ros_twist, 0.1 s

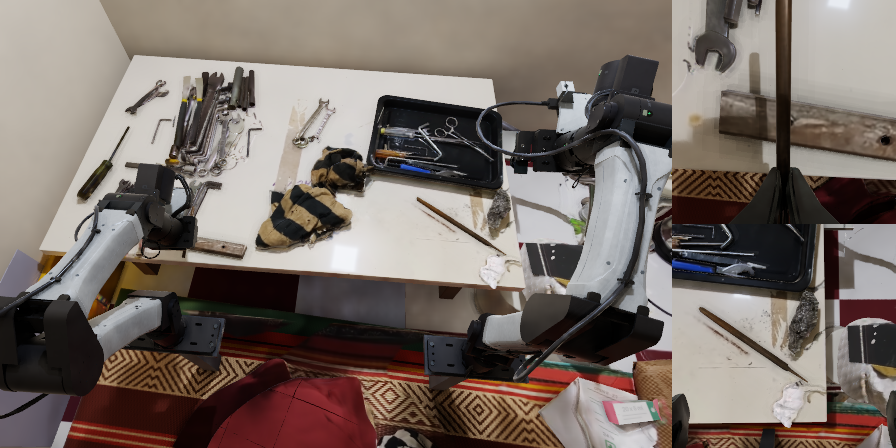R 282 -368 311, 48 -1 -88, 1 -100 2, 98. L 190 323 68, 27 0 -96, 6 -100 1, 6. Camera -183 -30 863, 49 2 -87, 8 -100 2

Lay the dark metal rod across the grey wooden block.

right_twist: {linear: {x: 0.000, y: 0.000, z: 0.000}, angular: {x: 0.00, y: 0.00, z: 0.00}}
right_gripper: {position: 0.098}
left_twist: {linear: {x: 0.006, y: 0.002, z: -0.047}, angular: {x: 0.03, y: -0.02, z: 0.00}}
left_gripper: {position: 0.000}
